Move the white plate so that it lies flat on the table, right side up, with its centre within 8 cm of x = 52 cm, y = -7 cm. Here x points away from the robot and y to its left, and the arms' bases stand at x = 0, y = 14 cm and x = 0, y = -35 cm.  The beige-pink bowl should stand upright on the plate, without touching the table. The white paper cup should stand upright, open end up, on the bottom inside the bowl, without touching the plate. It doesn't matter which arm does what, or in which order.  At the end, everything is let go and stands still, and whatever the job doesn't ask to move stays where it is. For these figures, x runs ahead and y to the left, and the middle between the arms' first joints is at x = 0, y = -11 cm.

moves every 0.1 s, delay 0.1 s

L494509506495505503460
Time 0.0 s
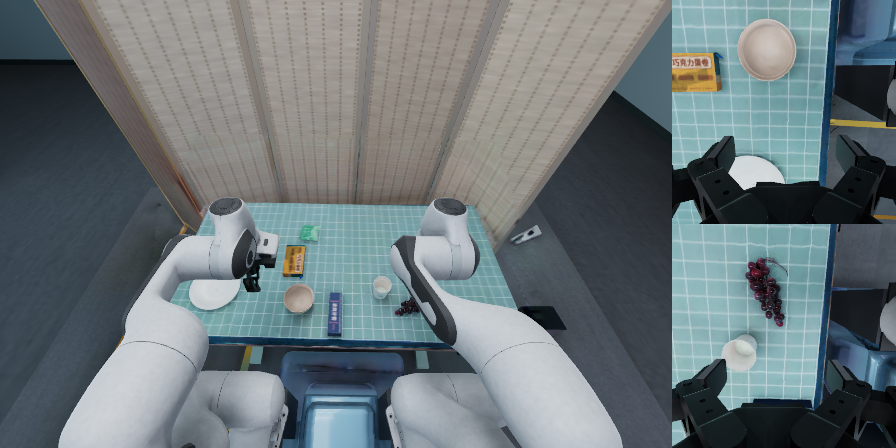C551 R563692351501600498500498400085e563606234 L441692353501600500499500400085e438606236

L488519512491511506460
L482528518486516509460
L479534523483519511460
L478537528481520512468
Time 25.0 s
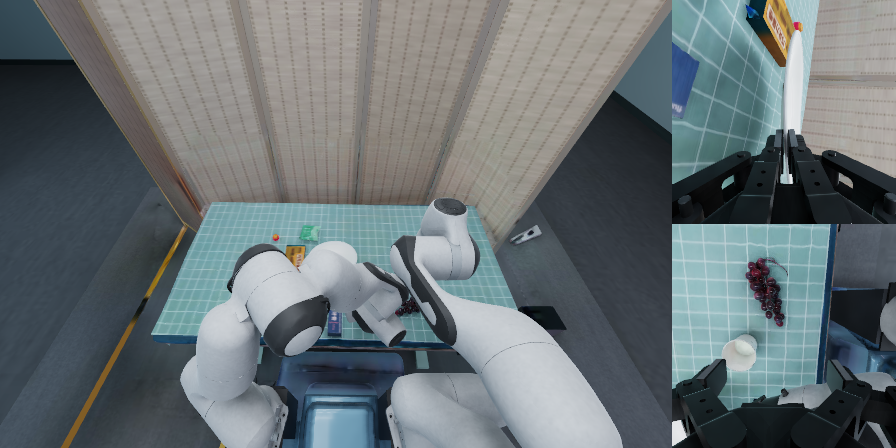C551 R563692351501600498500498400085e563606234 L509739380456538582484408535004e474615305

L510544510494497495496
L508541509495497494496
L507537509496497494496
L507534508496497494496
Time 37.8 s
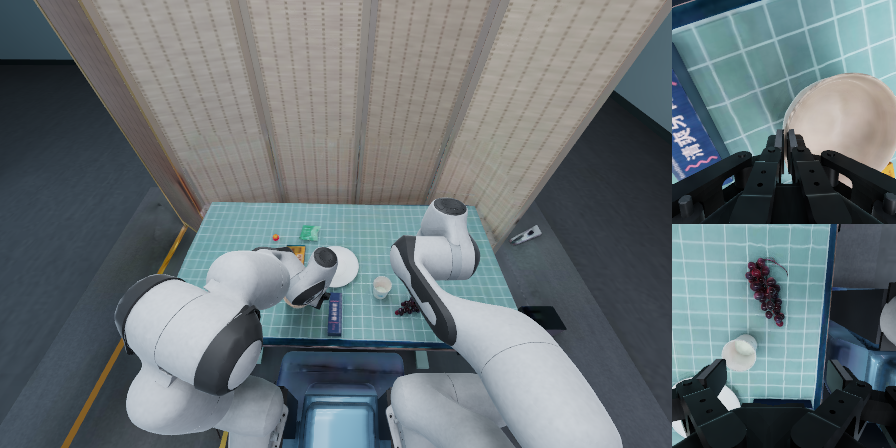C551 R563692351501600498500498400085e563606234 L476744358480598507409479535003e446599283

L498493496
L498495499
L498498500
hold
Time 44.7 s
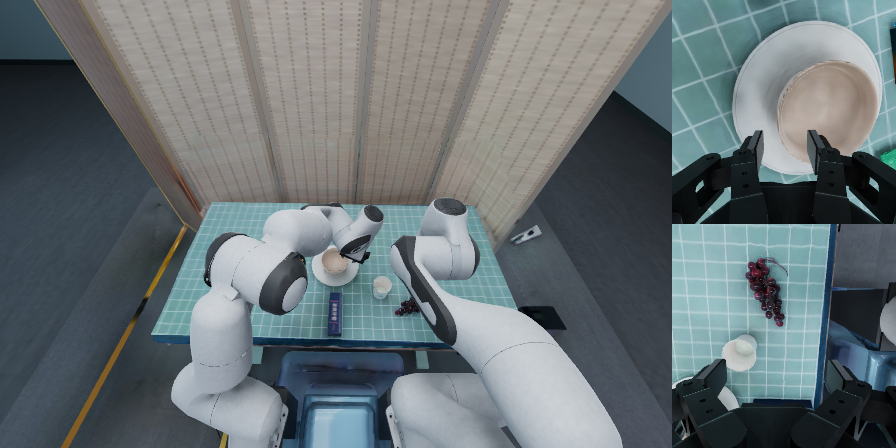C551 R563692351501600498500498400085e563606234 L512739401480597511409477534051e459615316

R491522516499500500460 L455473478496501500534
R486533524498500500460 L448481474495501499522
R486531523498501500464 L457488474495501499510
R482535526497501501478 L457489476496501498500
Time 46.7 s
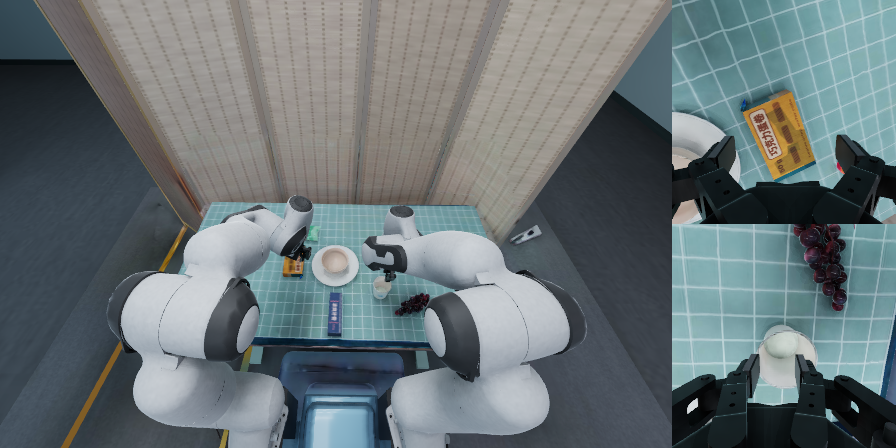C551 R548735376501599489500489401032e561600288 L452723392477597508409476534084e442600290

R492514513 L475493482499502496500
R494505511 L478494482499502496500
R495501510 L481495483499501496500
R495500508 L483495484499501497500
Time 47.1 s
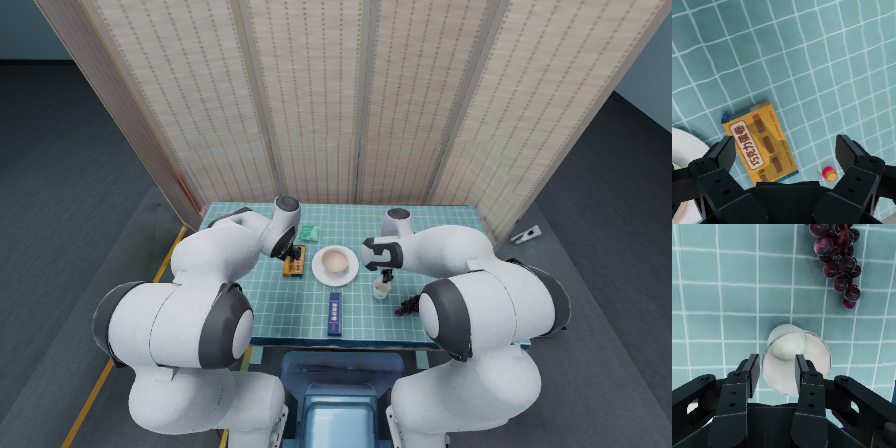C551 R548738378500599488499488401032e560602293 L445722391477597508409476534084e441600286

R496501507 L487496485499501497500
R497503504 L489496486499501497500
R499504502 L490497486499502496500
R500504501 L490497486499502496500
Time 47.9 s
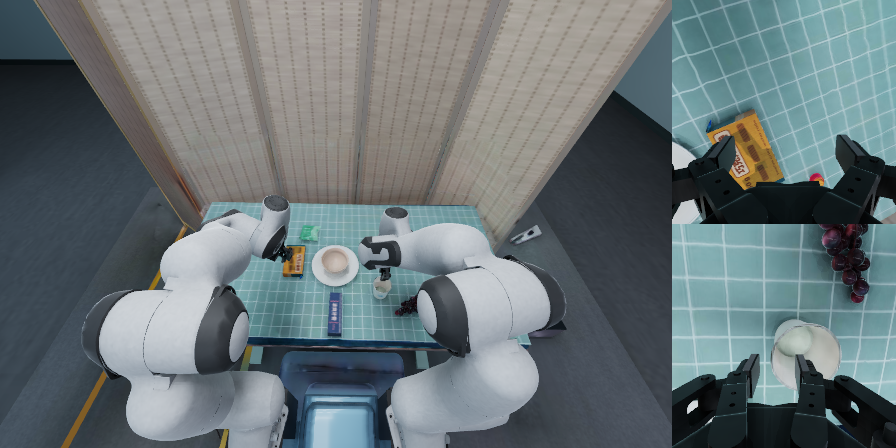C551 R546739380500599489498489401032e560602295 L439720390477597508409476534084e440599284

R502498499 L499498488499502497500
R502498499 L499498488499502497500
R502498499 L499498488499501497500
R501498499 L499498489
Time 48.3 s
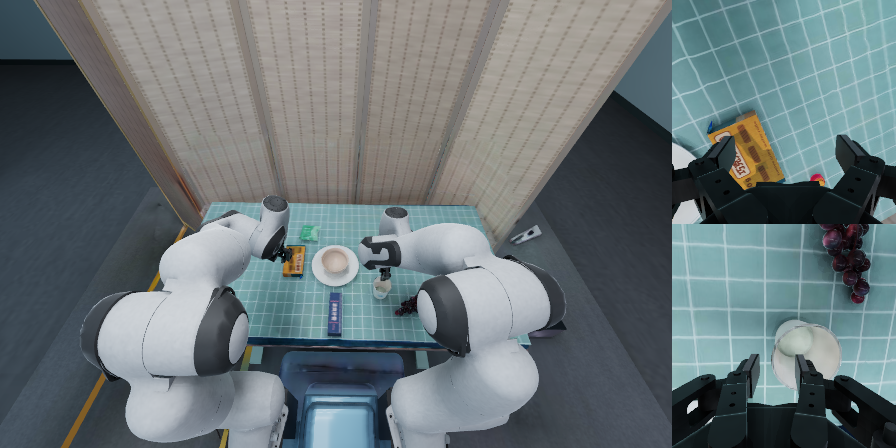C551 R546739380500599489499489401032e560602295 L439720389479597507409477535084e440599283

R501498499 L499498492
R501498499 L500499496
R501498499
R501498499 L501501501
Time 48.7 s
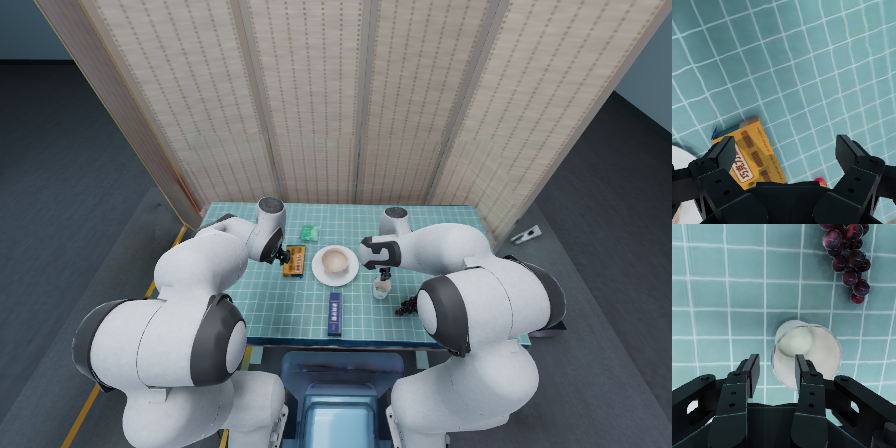C551 R546739380500599489498489401032e560602295 L438720386480598507409479535084e440599280

R501499499 L501502502
R501499499 L501502503
R501499499 L501502502
R501499499 L501502502
R501499499 L501502502
R501499499 L501502502
R501499499 L501502502
R501499499 L501502502
R500507500 L501502502
R498516502 L500502502
R498523501 L500502502
R498530500 L500502502
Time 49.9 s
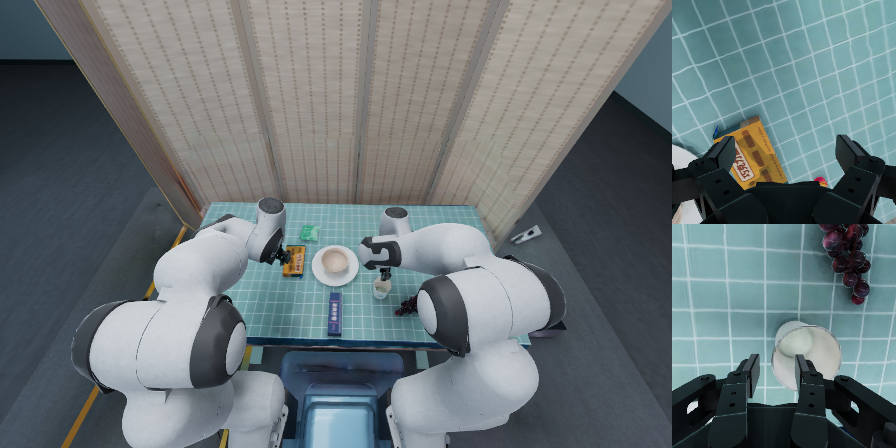C551 R547739380501599489498489401032e560603296 L438720386480598507409479535084e440599280

R497531500 L500501502
R497528501 L500501503
R497521502 L500500503
R497515503 L500499503
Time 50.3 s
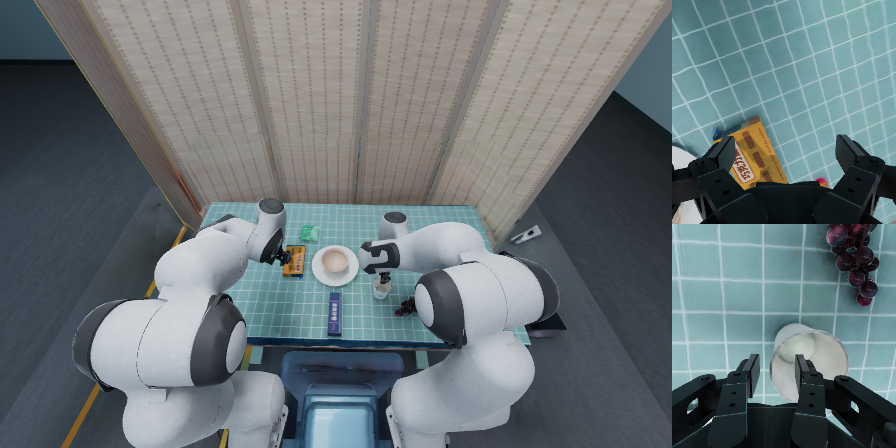C551 R546745379501599489498489401032e560604299 L439720386480598507409479535084e440599281

R497512503500500501468 L500499502
R498510503500500501468
R498510503500500501470
R498508502499500500485
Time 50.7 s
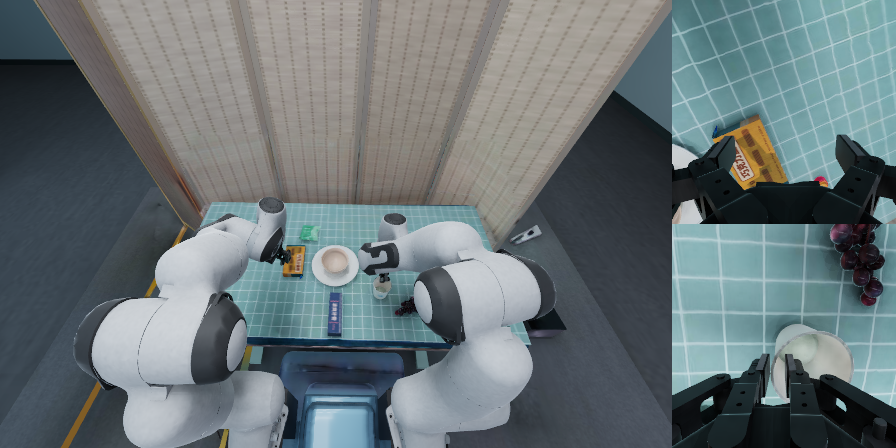C551 R546746380501599490498490401005e560604300 L439720387480598507409479535084e440599281

R498506502499500500495
R498506502499500500495
R498506502499500500495
R498506502
R498506502
R498506502
R498506502
R498494502
R498482502
R498470502
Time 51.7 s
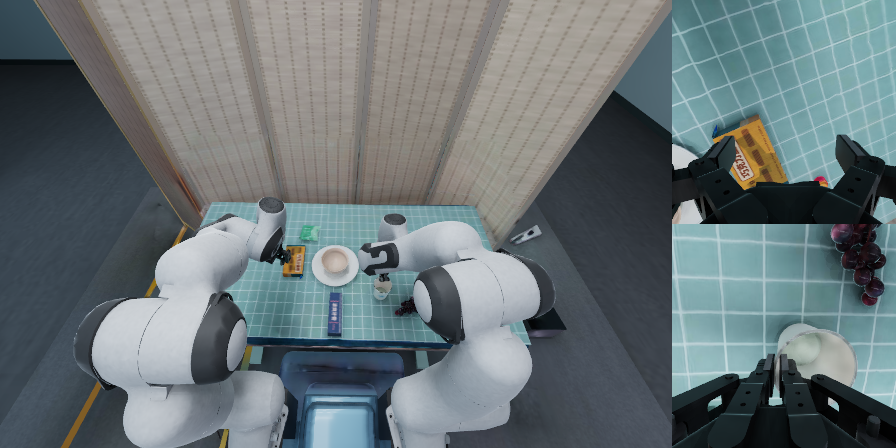C551 R546746380501599490498490401005e560604300 L439720387480598507409479535084e440599281

R498459500
R499463498
R499469495
R499478492
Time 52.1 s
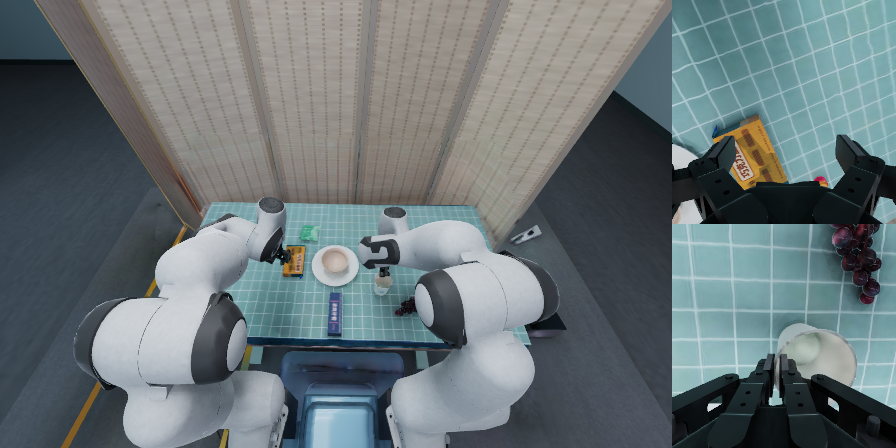C551 R546739382501599490498490401005e560603298 L439720387480598507409479535084e440599281

R499485491
R499488491
R499489491
R498489492
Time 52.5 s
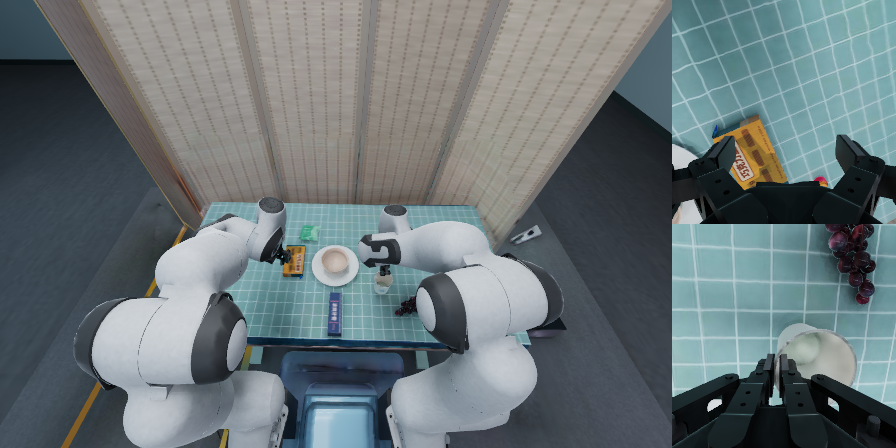C551 R546738382501599489498489401005e560602296 L439720387480598507409479535084e440599281

R498491494
R498494495
R498498496
R498501497
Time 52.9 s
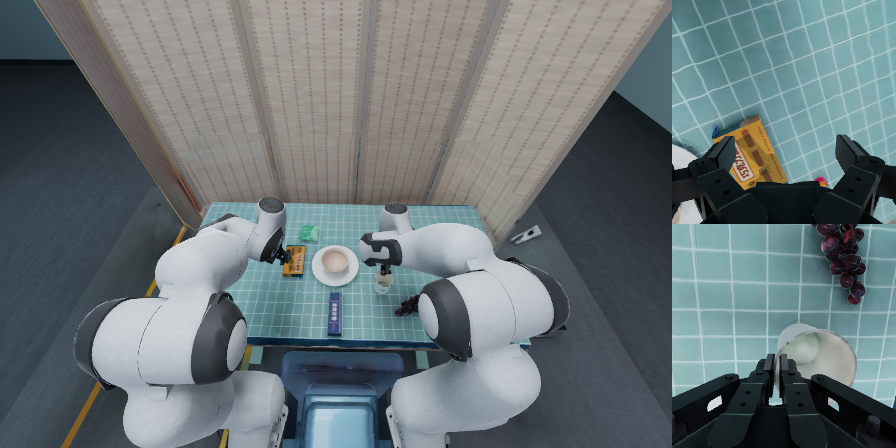C551 R546735380501599489498489401005e560602293 L439720387480598507409479535084e440599281

R498503499
R499503500
R499502502
R499501503
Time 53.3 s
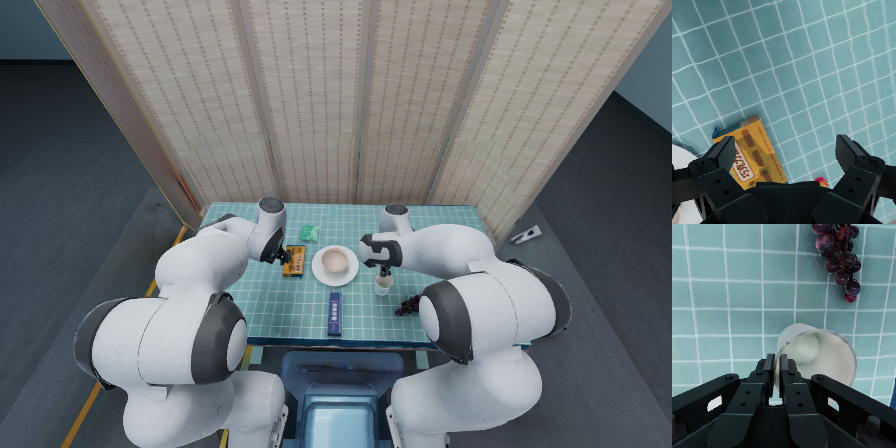C551 R546735379501599488498488401005e560601292 L439720387480598507409479535084e440599281

R499501503
R499501503
R499501503
R500501503
R500501503
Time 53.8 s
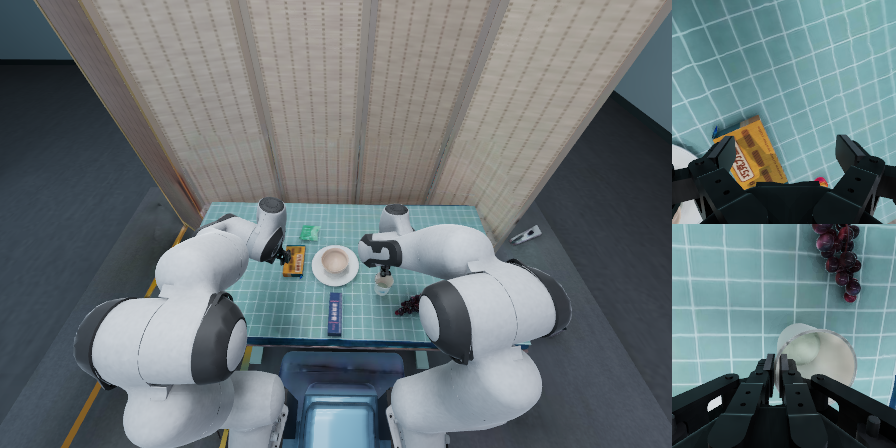C551 R546735379501599488498488401005e560601292 L439720387480598507409479535084e440599281

R485490513
R470479522
R460474528
R456475529
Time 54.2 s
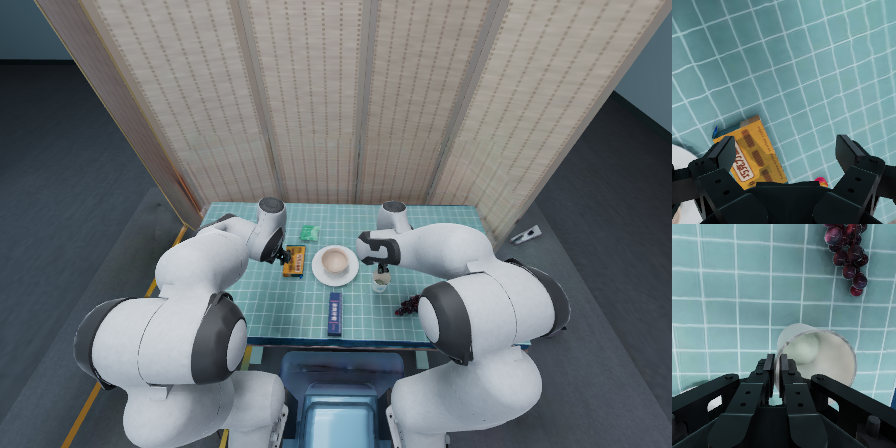C551 R540730384500600491501491400005e559602293 L439720387480598507409479535084e440599281

R460480527498503499495
R462489528497503499495
R463494529497504499495
R465498529497504499495
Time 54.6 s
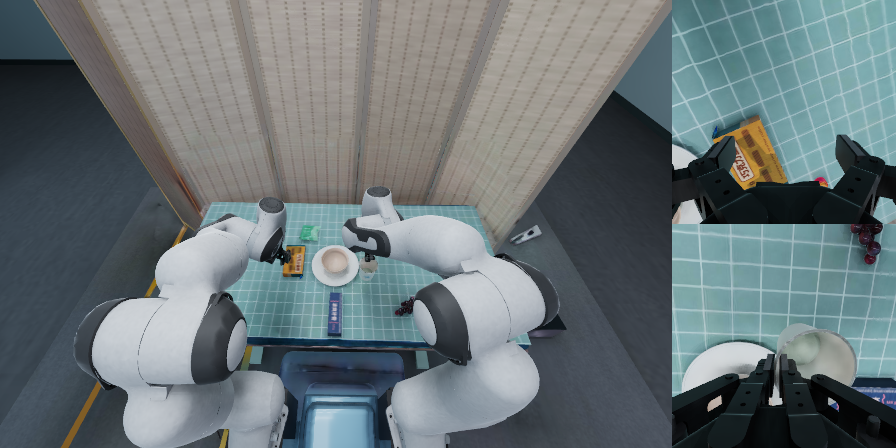C551 R528723391499600492501492400005e557603295 L439720387480598507409479535084e440599281

R463501530497504499495
R462503531497503498495
R463504531497503498495
R463505532497503497495
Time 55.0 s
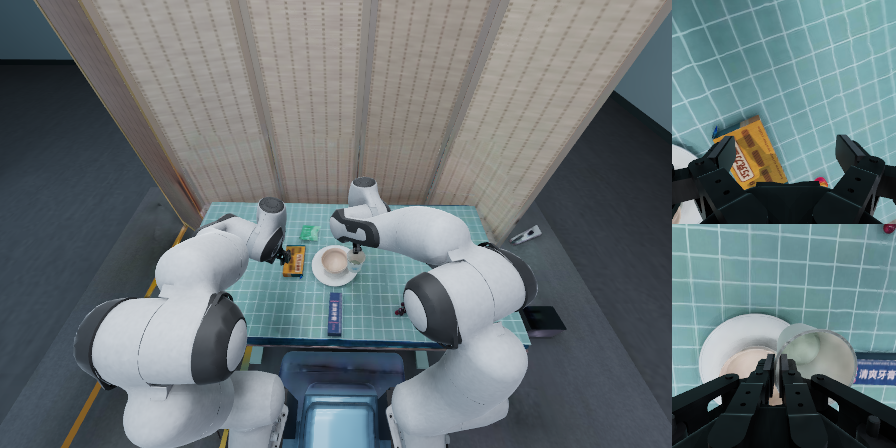C551 R516721399498600491501491400005e554606303 L439720387480598507409479535084e440599281

R463507533497503497495
R466508533498503496495
R472521530498503496495
R479532527498503495495
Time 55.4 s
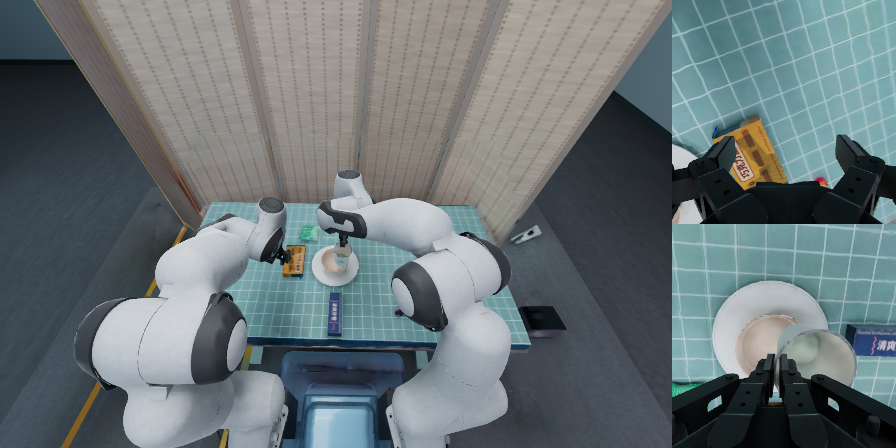C551 R504722406496599490501490400005e551611311 L439720387480598507409479535084e440599281

R486538523499502495495
R494531518499502495495
R499529515500502495495
R503525512501503495495
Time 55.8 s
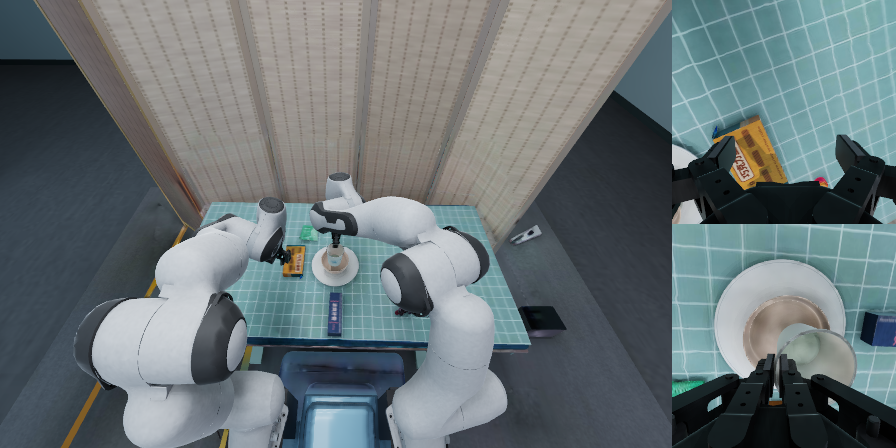C551 R499731410496599487501487401005e548616319 L439720387480598507409479535084e440599281

R504523511502503495495
R505521509502503495495
R505519509502502495495
R505517508502502496495
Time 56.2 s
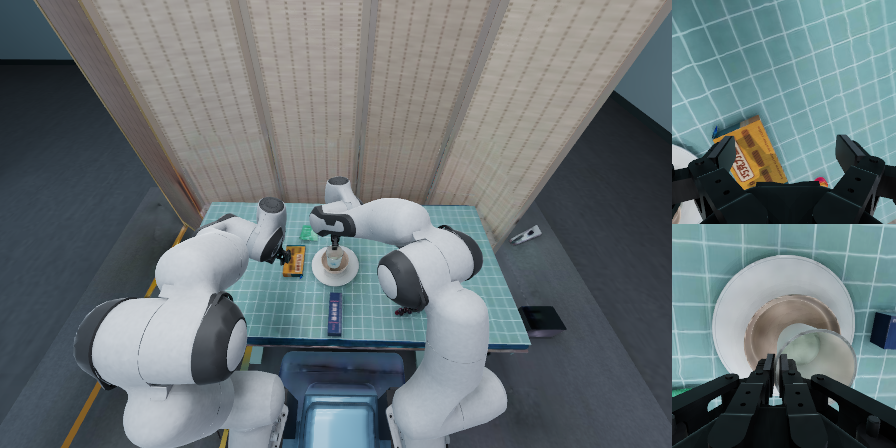C551 R499736410497599487500487401005e547619321 L439720387480598507409479535084e440599281

R506516508502502496495
R506516508502502496495
R507516507502502495495
R507516507502502495495
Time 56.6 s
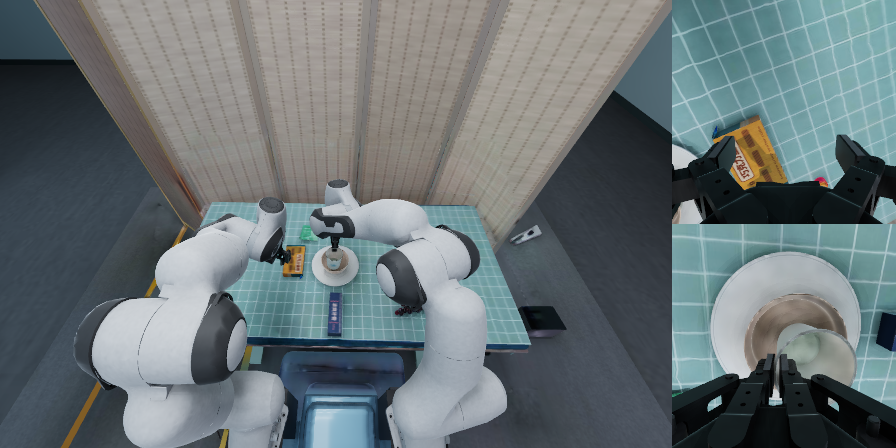C551 R498739410496599488500488401005e547620323 L439720387480598507409479535084e440599281

R507513507502502495495
R507510507502502495495
R507507507502502495495
R507506507502502496495
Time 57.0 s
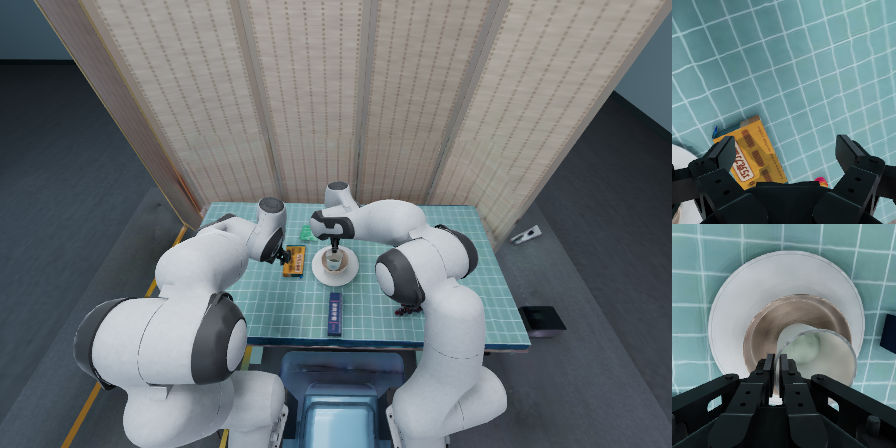C551 R498741410497599487501487401005e547621323 L439720387480598507409479535084e440599281

R507506507502502496495
R507506507502502496495
R506505506501502496495
R503504504501502497495
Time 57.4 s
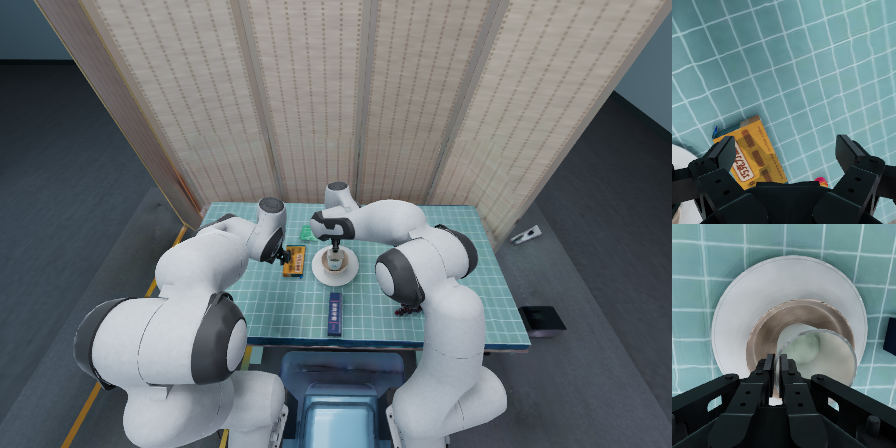C551 R500742411499599489499489401005e546621324 L439720387480598507409479535084e440599281

R500502503
R499501502
hold
hold
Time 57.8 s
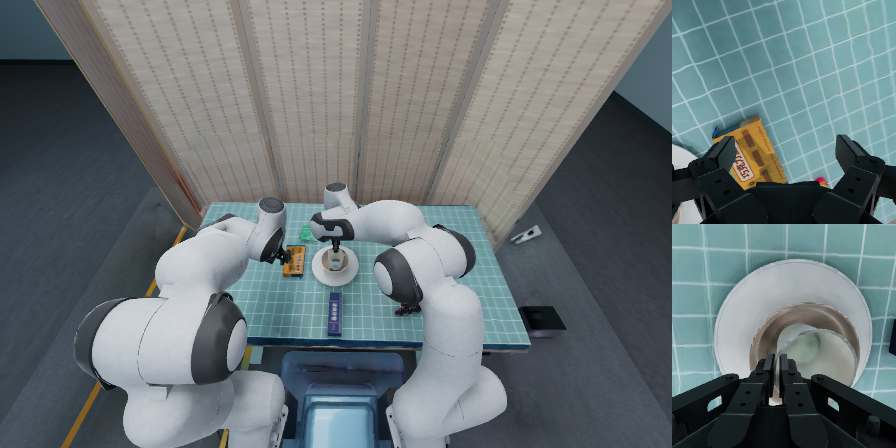C551 R500743412501599489498489401005e546622324 L439720387480598507409479535084e440599281

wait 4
R499502499
R497504498
R497505498
R497505499
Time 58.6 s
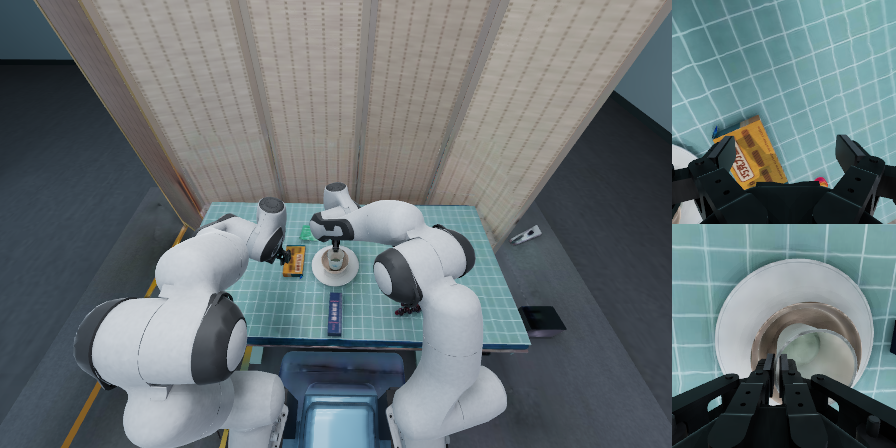C551 R500743412501599489498489401005e546622325 L439720387480598507409479535084e440599281

R498504500500500501521
R499502501500500501521
R499501501500500501521
R499501501500500501510
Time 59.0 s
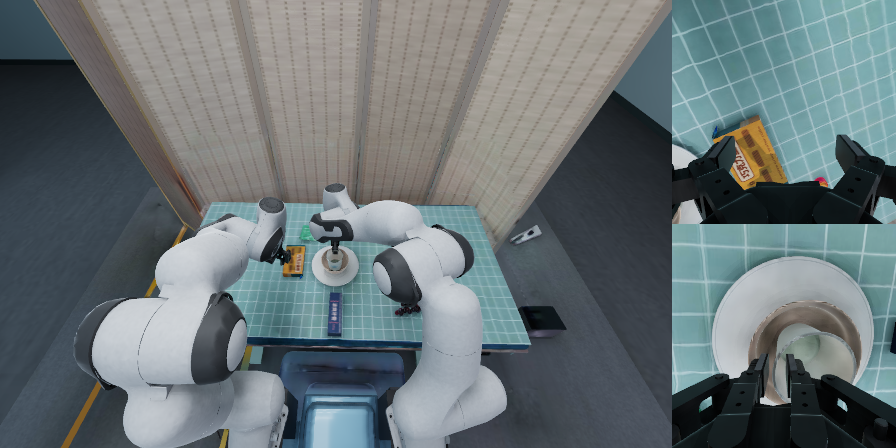C551 R500744412501599489498489401026e546622325 L439720387480598507409479535084e440599281

hold
hold
hold
hold
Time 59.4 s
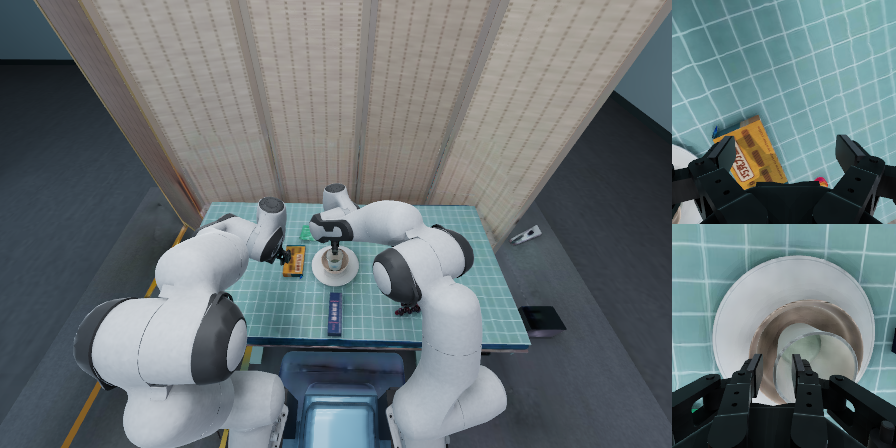C551 R499744412500599489498489401026e546622325 L439720387480598507409479535084e440599281

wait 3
R500490500
R500480501
R500468501
R501458499
R502444496498500500540
R503434495498500500540
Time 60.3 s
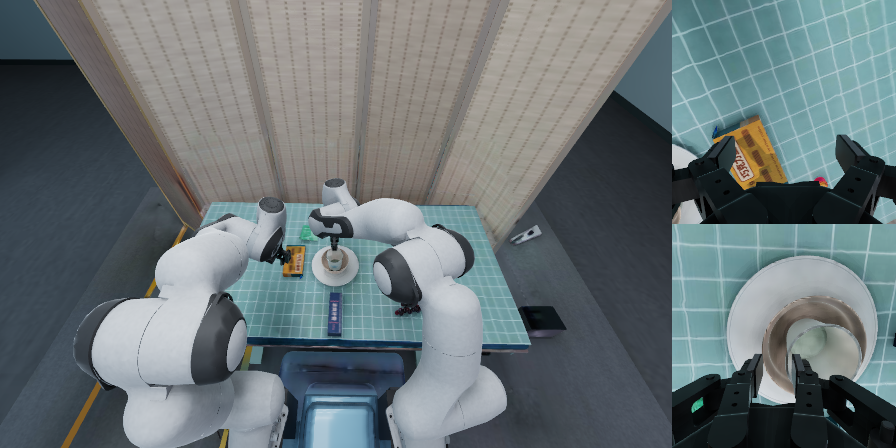C551 R499736416501600491498491400028e546621324 L439720387480598507409479535084e440599281

R502429494498500500540
R502427493498499501540
R501448491498499501533
R501468489497499502521
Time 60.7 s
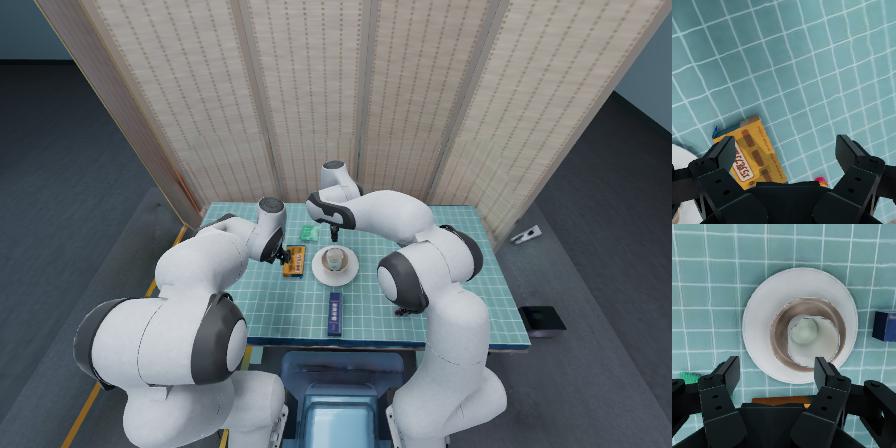C551 R499717417502600492497492400076e547617320 L439720387480598507409479535084e440599281

R501487488497499502509
R501496487496499502500
R501497488497499501500
R501497488497499501500
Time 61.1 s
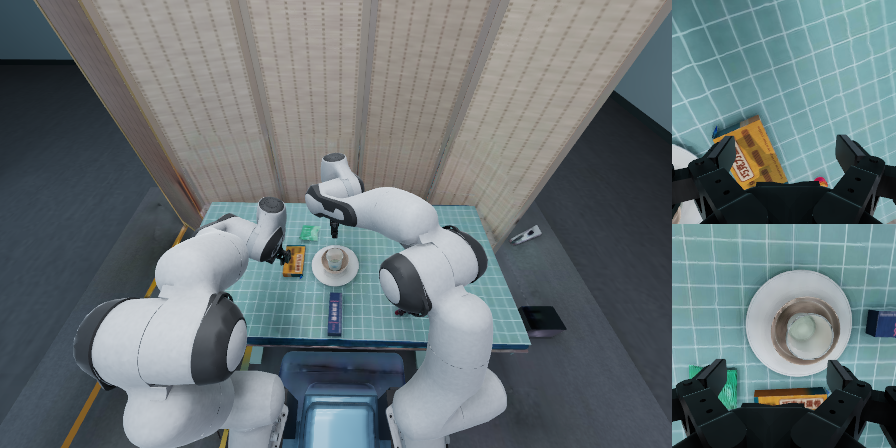C551 R499715417501600491497491400085e547616318 L439720387480598507409479535084e440599281

R501497490498499501500
R501497492
R502496494
R502496495
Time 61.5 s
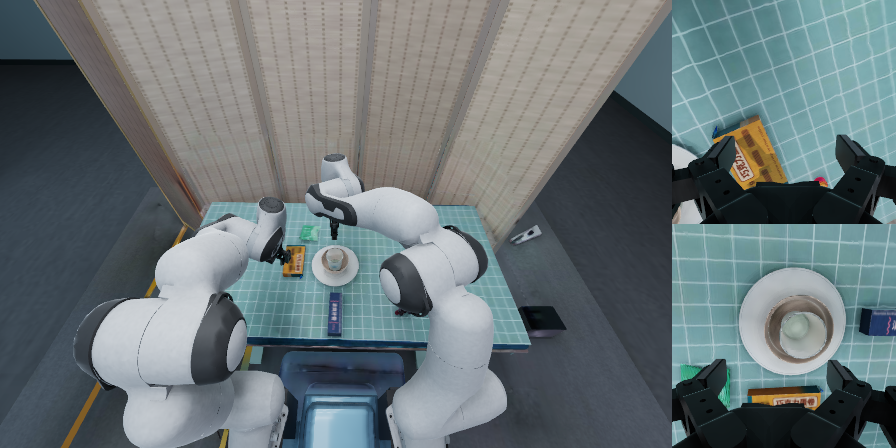C551 R499715415500599489498489401085e548616318 L439720387480598507409479535084e440599281

R502496496
R501497498
hold
hold
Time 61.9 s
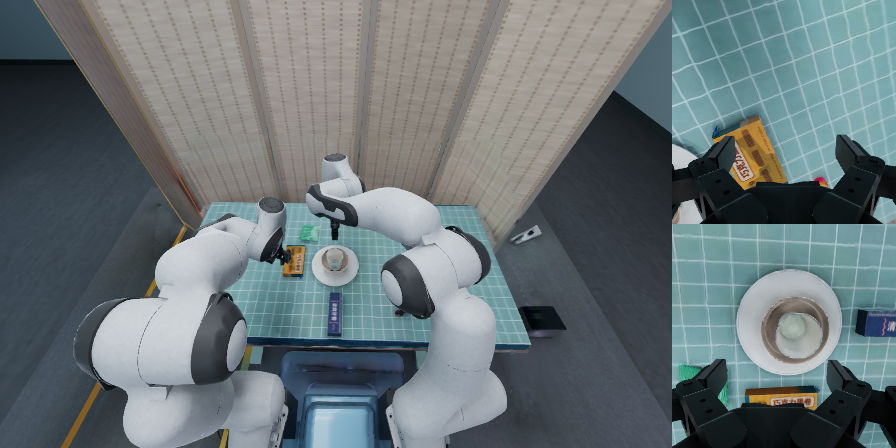C551 R500713414500599489498489401085e548615317 L439720387480598507409479535084e440599281

R500502501
R500502501
R499502502
R499501502
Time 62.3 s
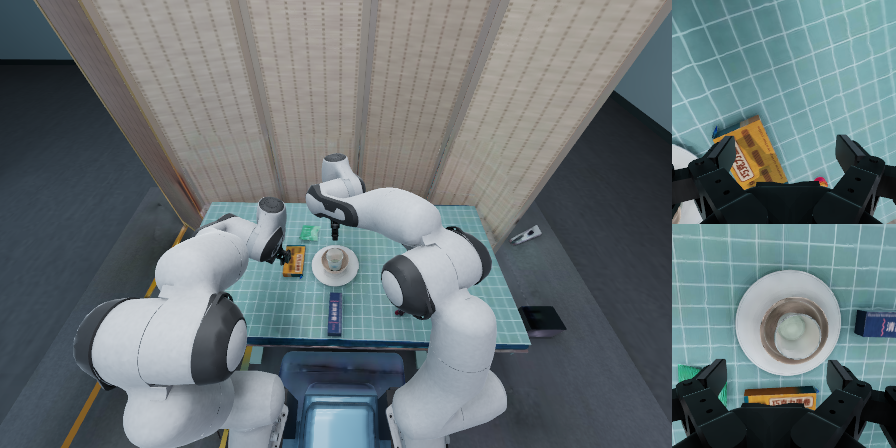C551 R500714414501599489498489401085e548615316 L439720387480598507409479535084e440599281

R499501502
R499501502
R499501502
R499501502
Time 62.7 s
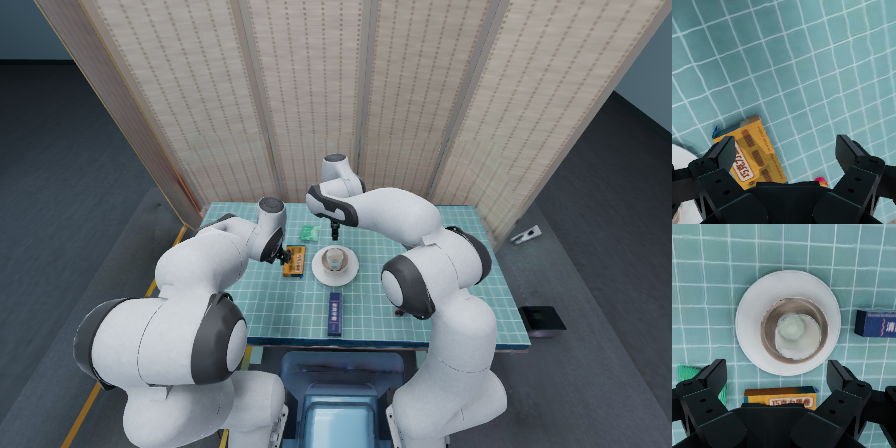C551 R500714414501599489498489401085e548615316 L439720387480598507409479535084e440599281

R499501502
R499501502
R499501502
R499501502
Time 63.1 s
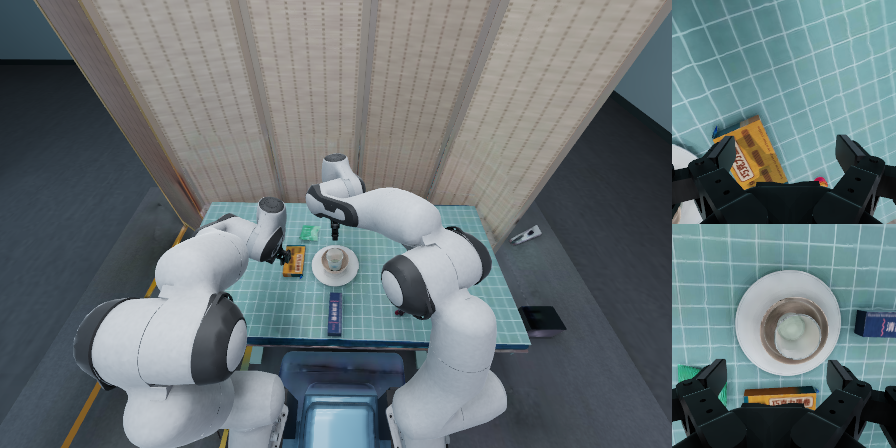C551 R500714414501599489498489401085e548615316 L439720387480598507409479535084e440599281

R499501502
R499501502
R499501502
R499501502
done
